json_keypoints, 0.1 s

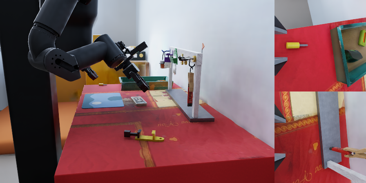R 258 -101 105, 62 -22 -76, -24 -97 8, 56. L 20 459 58, 63 -16 -76, -24 -97 0, 44. Camera 73 -1070 334, 15 96 -24, 99 -15 0
{"right": {"points": [183.9, -75.3, 196.2, 266.9, -64.7, 102.2, 248.6, -138.1, 108.4]}, "left": {"points": [-55.1, 478.6, 149.7, 12.2, 428.5, 58.1, 27.7, 490.1, 57.9]}}

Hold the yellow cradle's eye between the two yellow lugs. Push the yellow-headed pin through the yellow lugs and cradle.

{"right": {"points": [179.6, -103.6, 197.7, 253.6, -94.5, 96.4, 233.5, -166.8, 103.2]}, "left": {"points": [-55.1, 478.6, 149.7, 12.3, 429.1, 58.1, 27.5, 489.6, 57.9]}}
